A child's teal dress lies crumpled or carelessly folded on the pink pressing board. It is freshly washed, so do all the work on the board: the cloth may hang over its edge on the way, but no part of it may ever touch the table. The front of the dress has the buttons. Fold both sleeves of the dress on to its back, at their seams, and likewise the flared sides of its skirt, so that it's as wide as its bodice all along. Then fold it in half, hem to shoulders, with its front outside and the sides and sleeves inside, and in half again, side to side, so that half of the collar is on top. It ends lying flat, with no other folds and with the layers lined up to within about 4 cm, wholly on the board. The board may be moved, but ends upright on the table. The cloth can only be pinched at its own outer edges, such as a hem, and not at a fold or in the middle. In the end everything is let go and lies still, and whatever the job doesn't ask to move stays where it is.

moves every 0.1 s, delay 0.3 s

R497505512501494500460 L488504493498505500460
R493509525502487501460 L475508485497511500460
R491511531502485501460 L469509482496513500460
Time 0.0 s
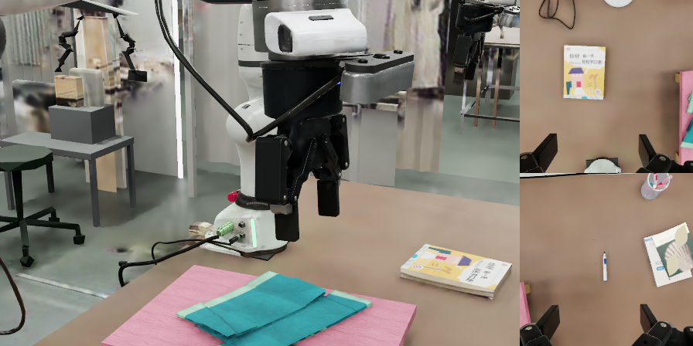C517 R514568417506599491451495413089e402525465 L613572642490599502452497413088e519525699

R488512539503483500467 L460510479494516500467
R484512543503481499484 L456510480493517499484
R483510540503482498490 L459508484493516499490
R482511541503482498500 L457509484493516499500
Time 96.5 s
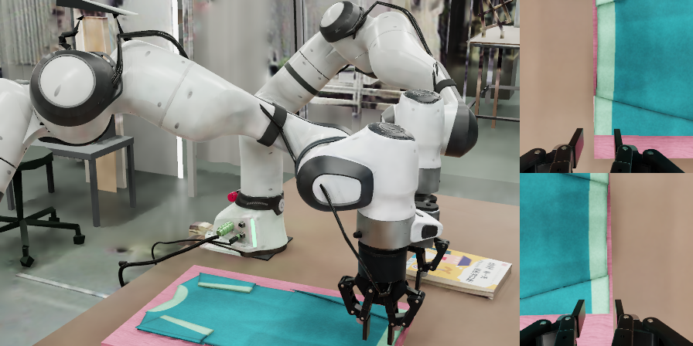C517 R551652513503600507592500462038e435552509 L571652561494599489408499539037e562552683

hold
hold
hold
hold
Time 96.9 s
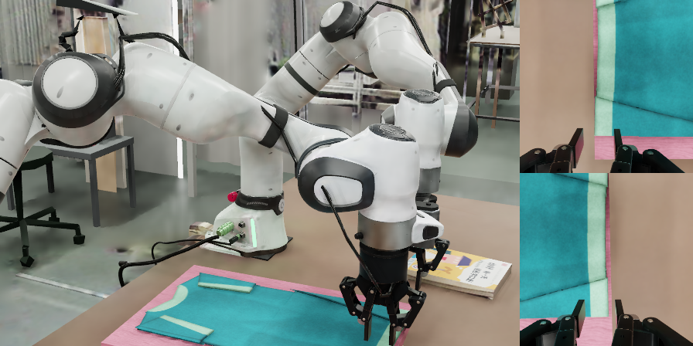C517 R552653514503600507592500462038e435553509 L571652560494599489408499539037e562552683

R498499501
R498499501
R498499501
R498499501
R498499501
R498499501
R498499501
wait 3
R500510501503500499500 L500511498499500500500
R502519501504500498500 L500521496497501501500
R502523499504500498500 L500524495497501501500
R503527495503500497500 L500527494497501501500
R504528494503500497500 L499525493498501501500
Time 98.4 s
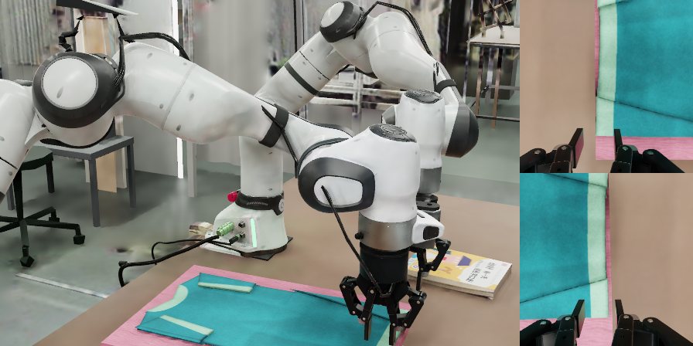C517 R552653514503600509592501461038e435553509 L572653560494599488408499538037e562552683

R505526494502500497500 L498523491498501501500
R505523494 L497520491
R505518495 L497516492498501501500
R504516496500500498500 L497514492
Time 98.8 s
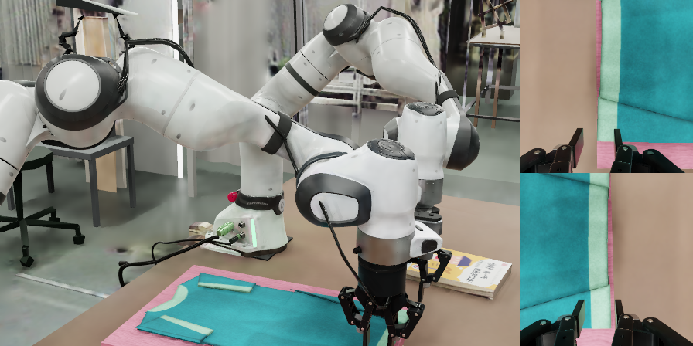C517 R552658515504599514592502461038e436554509 L573659560493599486408499539037e564554683

R504516496 L498513493
R504517495 L498514494
R504518494500500498500 L497515494
R504518494 L497514494
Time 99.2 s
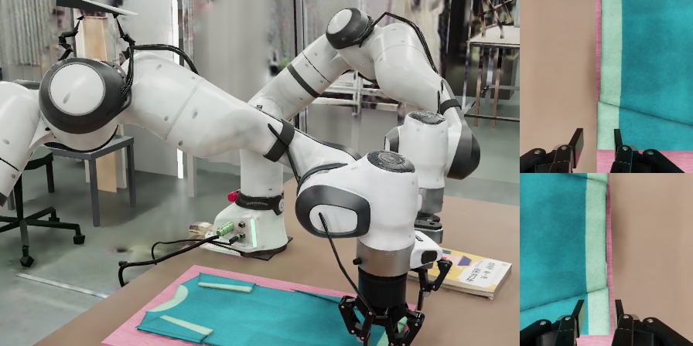C517 R552662515504599515592502461038e437555509 L573662559492598484408499539037e565556682

R504515494 L497511494
R504512494 L497509494
R504509495 L498507494
R504508495 L498506494
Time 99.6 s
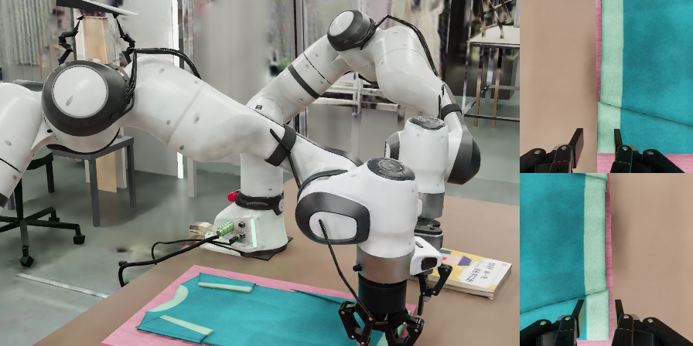C517 R552664515504599516592502461038e438556509 L573665559492598484408499539037e566557682

R502508496499500498462 L498506494499500500462
R501506497500500499462 L498506494499500500462
R501505496499500499464 L498505495499500500463
R499507496499500500480 L498504496500499500480
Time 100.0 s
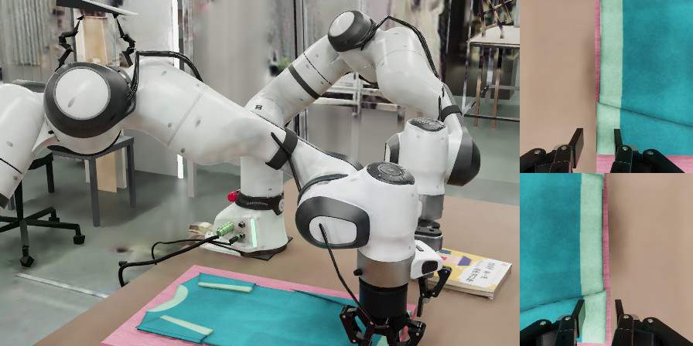C517 R553665515505599516592501461037e438556509 L573665559492598484408499540037e566557682

R497507498499500500488 L499503498500499500488
R498507498499500500488 L499503498501499501488
R498507498499500500488 L499503499501499501488
R498507498 L499503499
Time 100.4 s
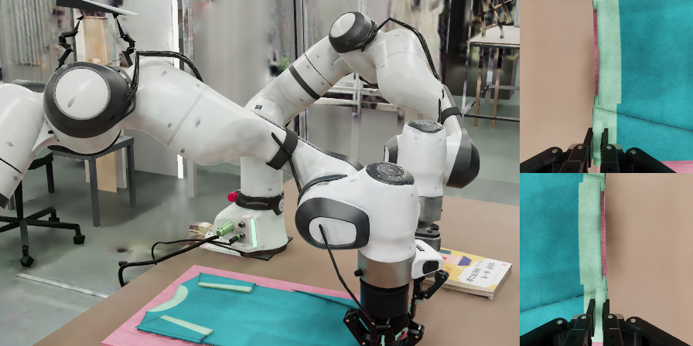C517 R554665514507598516592500461012e438556509 L572666558492598483409500541012e566558681

R498506498 L499503499
R498506498 L500503500
R498506498 L500503501
R498506498 L500503502
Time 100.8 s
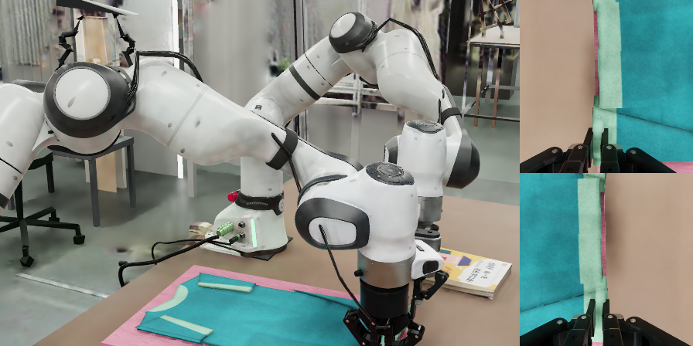C517 R554665514507598516592500461012e438556509 L572666558492598483409500541012e567558681

R498506498 L500503502
R498506498 L500503502
R497506498 L500503502
R497506498 L500503502
R497506498 L500503502
R497506498 L500503502
R497506498 L500503502
R490485502497500495490 L493482506499499495490
R482464505494500489490 L485460509496499489490
R470445510491500484490 L474441515493499483490
R456429518491500481490 L468427523492499477490
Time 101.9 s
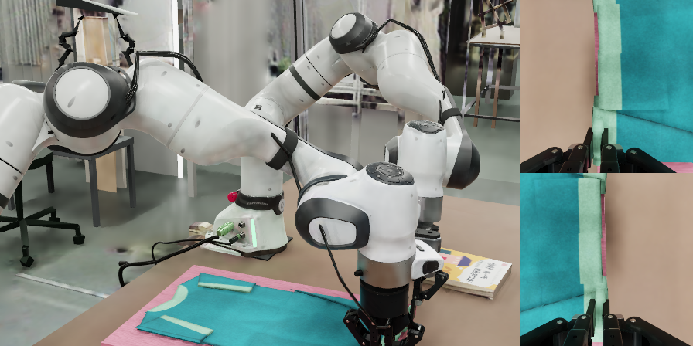C517 R554665514507598516592500461012e437555509 L572666557492598482409500540012e566558681

R456442517495501487490 L478445530496499480490
R448449517497501487490 L479454539497498476490
R449455510495501486490 L479459540496498474490
R458468504496502489490 L486472535497498479490
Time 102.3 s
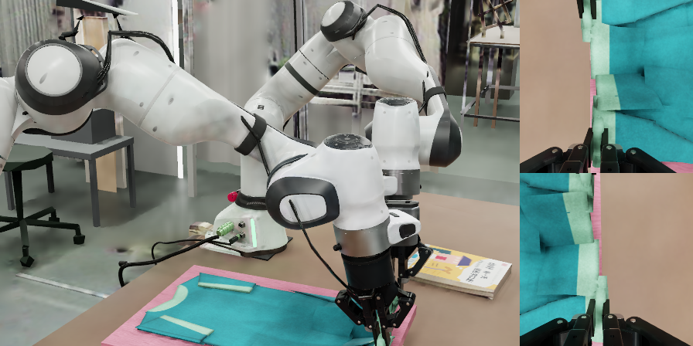C517 R552652516525597506591479463012e425547512 L563651554501596473409512540012e560550686

R456473511497501489490 L488477535498497479490e410453518
R464485509498501492490 L496491532500497482490e425466511
R463483509496501489490 L493492530499497482490
R469487507497501491490 L495497527500496483490
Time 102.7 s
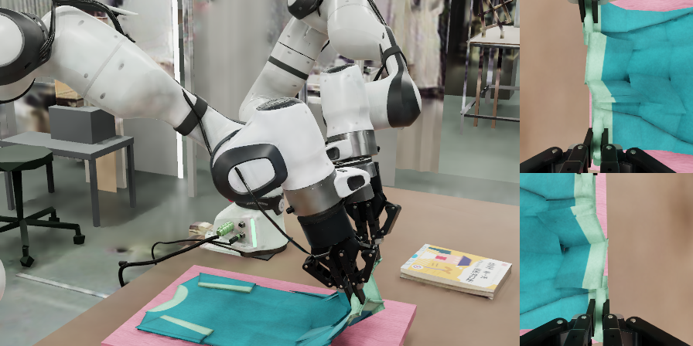C517 R542638520541591500586462465012e407536509 L554636558517592465413531538012e543534693

R465485509495501488490 L487495526498497481490
R462484510493501485490 L481494526496497480490
R467487506492502486490 L482497524497497483490
R464485504489504483490 L476496525496498484490
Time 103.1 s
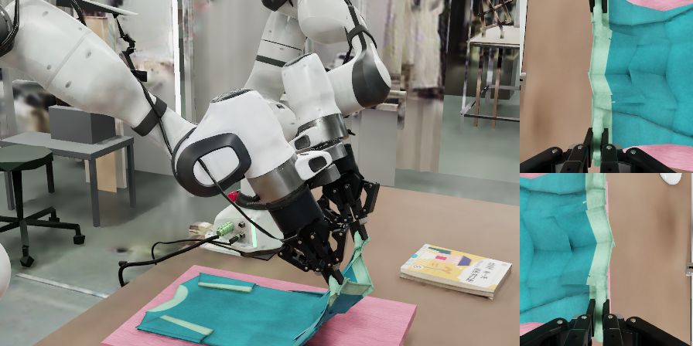C517 R534631524551586498581452467012e395532507 L549628563532586461419546536012e530527699

R462482503487505480490 L474495527496499483490
R467483498488506482490 L480497526497498486490
R463483498487506480490 L475499528496498484490
R460482498487506477490 L474500529495498482490
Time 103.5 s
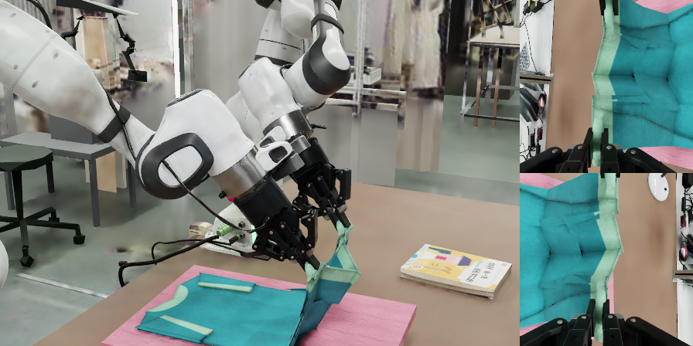C517 R524628530561579497575441470012e381533510 L541624567548575455429564531012e526526703

R467484495490506481490 L480504526496499484490
R463488496489506478490 L476508527496499482490
R460491498489505476490 L475511527495499480490
R468494495491505480490 L482512523497498483490
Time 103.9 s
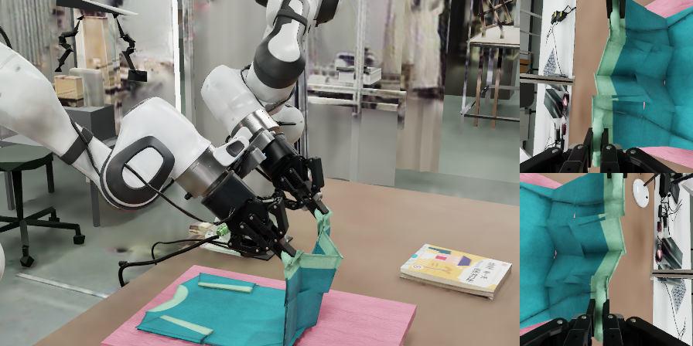C517 R515625535573567490564427475012e363543519 L531620571559563450440576525012e525526706

R465495495490505478490 L477516522496498481490
R463494496489505476490 L475519521495498478490e455495469
R471494494491505480490 L484519517497498481490e459495470
R468496495491505479490 L479523517497498480490
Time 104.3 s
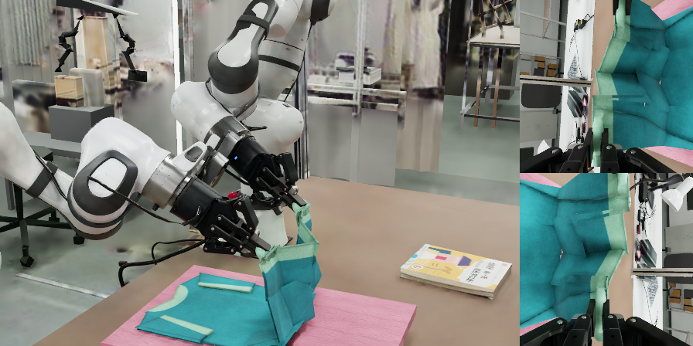C517 R505625539583553485550416481012e345559525 L521618577567550445452586518012e522525705

R465496496491505478490 L477524518496497479490
R467496496493505480490 L480523518496497480490
R464498498494504480490 L476529521497496481490
R463499499494503481490 L476534524498495482490
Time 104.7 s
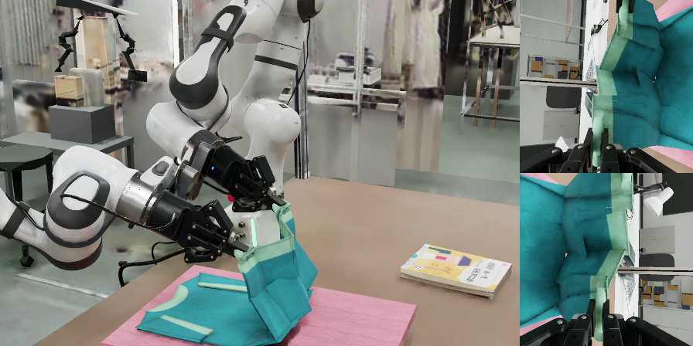C517 R495627542590538481536408488012e330580526 L512620581573536442465593512012e514524700

R468498498496503483490 L482532522499494485490
R469502499497503485490 L482534521500494486490
R470506501498503487490e479535463 L482537520500493488490
R470513503498502490490e484522468 L483540521501493490490e420524488
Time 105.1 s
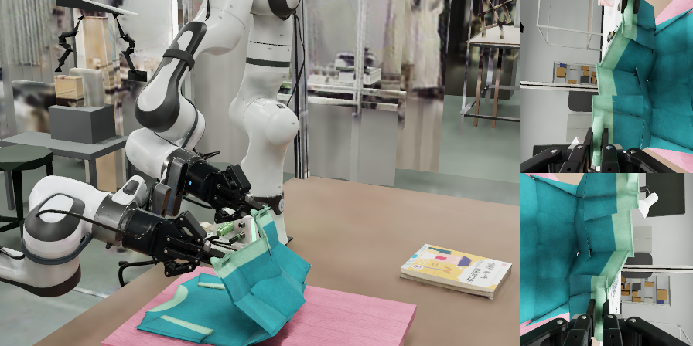C517 R485632546594524478523403494012e318600518 L501624585576522438477597506012e499524694

R470518506499502492490 L483543521501493490490e418528492
R470521507499502494490 L483544521501493491490e420531497
R470521508499502494490 L483544519501494493490
R468516509500502496490e491489482 L483541518502494495490
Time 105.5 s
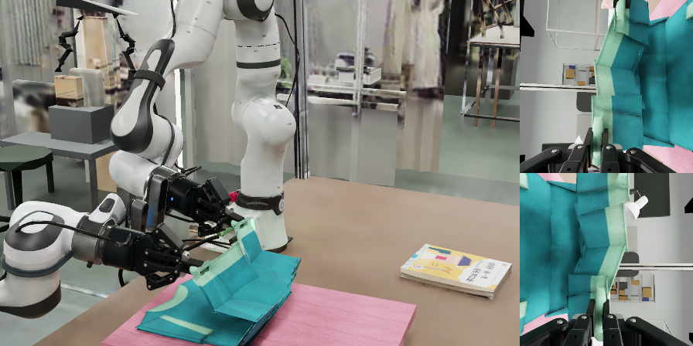C517 R475638548596516477515401496012e312610508 L492632589577516438483598505012e484527690

R467511510501502497490e492480484 L484537519503493498490
R475504505 L494528516503493498490e461521506
R474507503504502505490 L495524516505493502490e475513508
R475507501505502509490 L497522517506494504490
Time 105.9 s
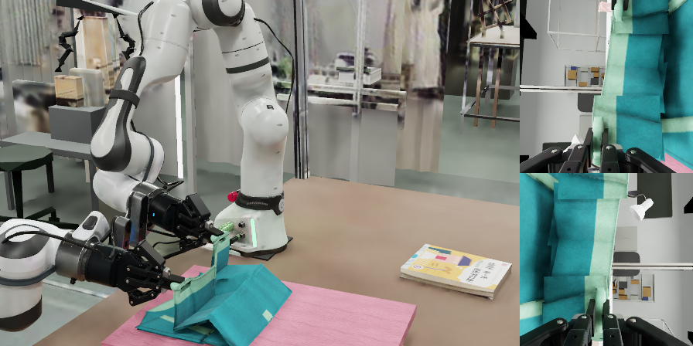C517 R466646553596514477514401497012e310611502 L481641594577515438485599505012e469533691

R475507500505503510490e499449493 L498521517507494505490
R475508499506503513490e501442495 L501520516509494507490
R477509497507503515490 L504519515510494508490
R480508496506503515490 L508517515511494509490
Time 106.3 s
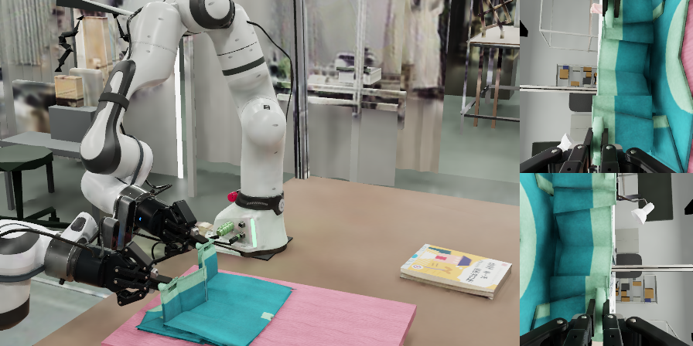C517 R460649557596517478516401494012e308607500 L473646596576521438479598507012e464535693

R483508494505503514490 L510515515511494508490
R488506491503503510490 L514514515510494505490e510495501
R490505489504502512490 L516516516512494507490
R492505489505502515490 L517518517514495509490
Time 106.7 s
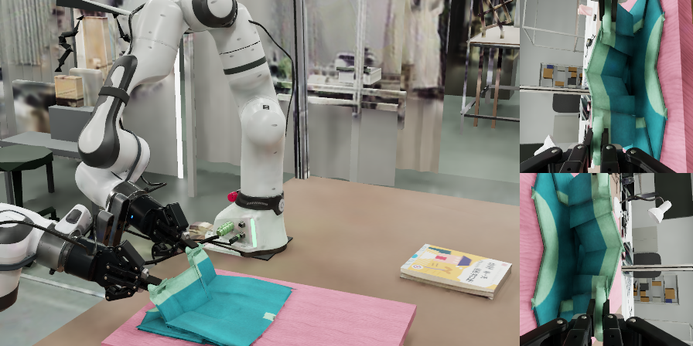C517 R455651560593529479527405488012e309596500 L468649597573530439469594510012e466534694

R492505489505502517490 L517518518514495510490
R492507489508501522490 L517517519516496514490
R492510489510501526490 L518517520518496518490
R494510488508501521490 L520516519516496513490
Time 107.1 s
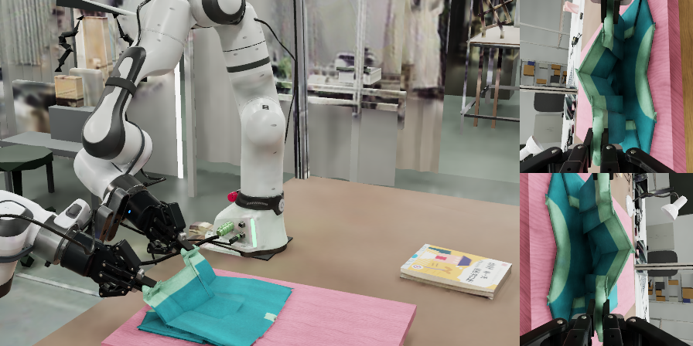C517 R452652561590539480536408484012e311587500 L466650597569541441459590514012e471531694

R494511487504502516490 L522515519513496508490
R494512488502502510526 L521515518510496502526
R495510490500501506526 L518517517508497499526
R496507491500501504526 L517518515508497497526
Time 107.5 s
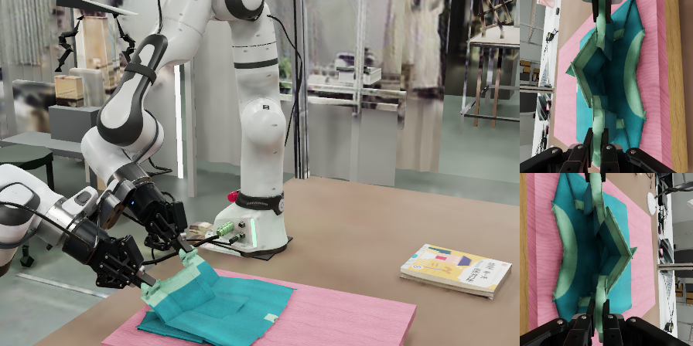C517 R452652561582555484551417477012e315574500 L465651597561556445445581521012e482527693

R498506491500501503515 L517517514507497497516
R498504492 L515514510506498497500
R498503494 L510509505504498498500
R498501497 L506505501
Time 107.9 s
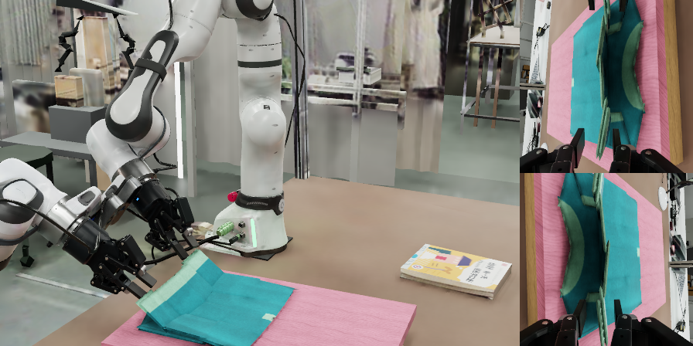C517 R451654560579559484555420475037e317569500 L467652600560560448442578524036e487526693

L502502498
R499498500 L500501497
R500497501 L498500497
R500497500 L498499497
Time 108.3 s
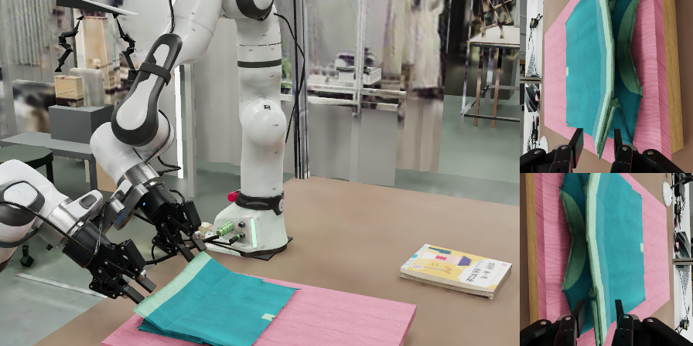C517 R450655558577561483557422475038e318567500 L470655603562562452443578526037e486526693

R500497500 L497498497
R500498500 L497497497
L498498498
hold
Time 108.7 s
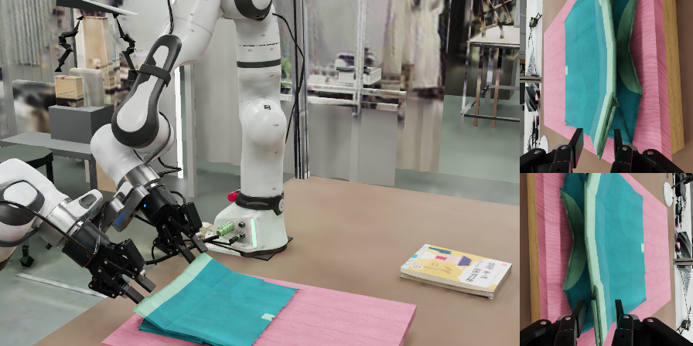C517 R450655558577562483557422475038e318567500 L470655602562562452443578527037e486526693

R501499499
hold
hold
hold
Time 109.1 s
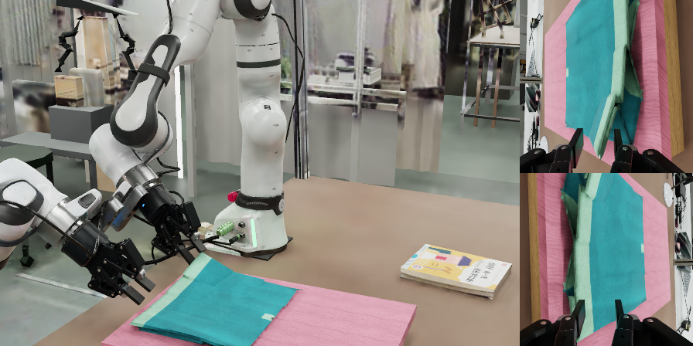C517 R450655558577562484557422475038e318567499 L470655602562562451443578526037e485526693

hold
hold
hold
R495489504502502500500 L495487508500500501500
